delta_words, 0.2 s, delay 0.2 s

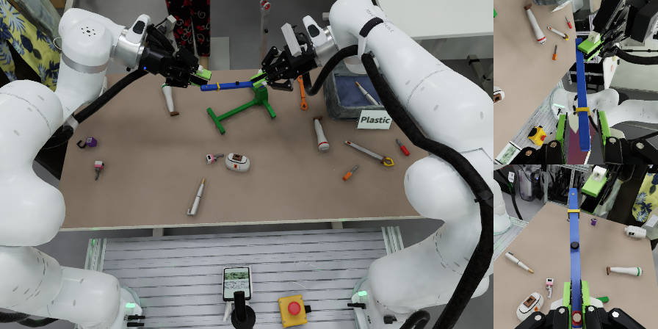R 19 801 657, -89 40 -22, -31 -18 93, 12. L -116 758 630, 90 40 -16, 40 -92 -5, 34. Camera 1093, -1 89 45, 100 1 0

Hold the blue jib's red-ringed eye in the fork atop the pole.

R right 0 close 12 L right 32 down 13 near 4 tipaway 0 close 1
